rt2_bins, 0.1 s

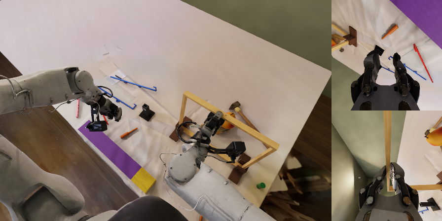R 533 80 313, 100 7 -5, -5 0 -100, 10. L 318 450 143, 19 -31 -93, -53 77 -36, 33. Camera 177 17 868, 38 33 -86, 66 -75 0

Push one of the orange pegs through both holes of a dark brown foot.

0 128 128 128 128 128 128 255 124 124 124 141 125 101 186
